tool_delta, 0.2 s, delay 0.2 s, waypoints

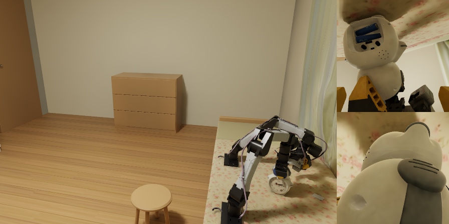R 669 772 1264, 3 100 5, -47 5 -88, 88. L 777 760 1320, -57 50 -65, 64 -23 -73, 93. Camera 900, 0 30 95, 100 0 0

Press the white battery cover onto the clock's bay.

R503502485501504500492 L518528511523535554495
